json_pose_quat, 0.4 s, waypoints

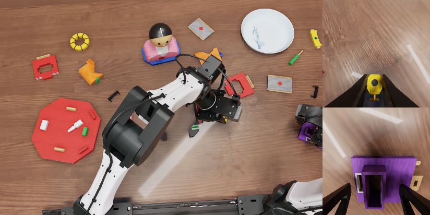R 202 -421 26, 0 0 -100, 87 -50 0, 68. L 272 -146 15, -32 -59 -74, -88 48 -1, 21. Camera 30 52 850, 33 0 -94, -6 -100 -2
{"right": {"position": [0.202, -0.421, 0.026], "rotation": [0.000, -0.866, -0.501, 0.002], "gripper": 0.068}, "left": {"position": [0.272, -0.146, 0.015], "rotation": [0.307, 0.475, -0.803, 0.186], "gripper": 0.021}}

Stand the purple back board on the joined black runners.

{"right": {"position": [0.202, -0.420, 0.024], "rotation": [0.002, -0.866, -0.499, 0.002], "gripper": 0.065}, "left": {"rotation": [0.307, 0.475, -0.803, 0.187], "gripper": 0.000}}
